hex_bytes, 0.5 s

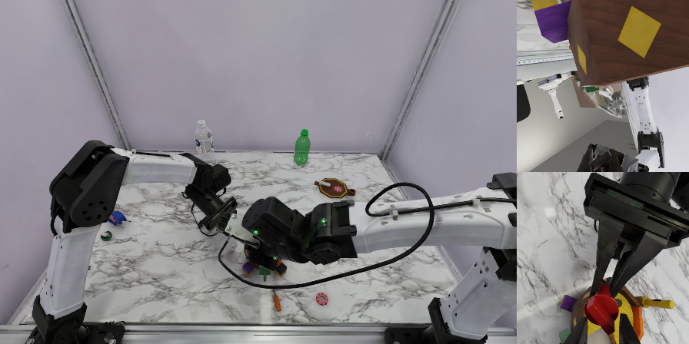R -12 490 344, -47 69 55, 36 -42 83, 21. L -34 526 375, 72 32 -61, 69 -25 68, 13. Camera 659, 1 64 77, 100 -1 0

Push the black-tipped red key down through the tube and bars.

7ED8077018027FA812CAA80080F7F48097F380FFFF
